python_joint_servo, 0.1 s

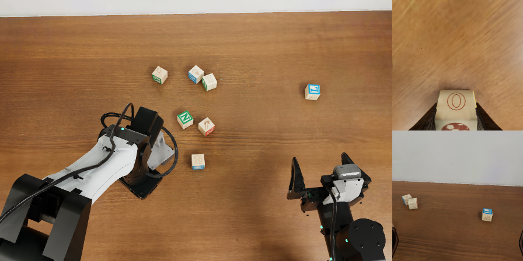R joints 4 1 1 -4 0 0, 244 -228 184, 99 7 -9, 7 -100 2, 100. L joints -23 100 54 -46 -1 19, 250 145 21, -3 1 -100, -66 -75 1, 30. Camera 18 45 888, 39 -4 -92, -3 -100 3
right.servo_j([0.061, 0.013, 0.020, -0.069, 0.007, -0.006])
right.gripper.move(0.100)
left.servo_j([-0.405, 1.739, 0.935, -0.801, -0.009, 0.329])
left.gripper.move(0.030)

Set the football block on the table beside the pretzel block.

left.servo_j([-0.419, 1.621, 1.073, -0.955, -0.012, 0.366])
left.gripper.move(0.019)
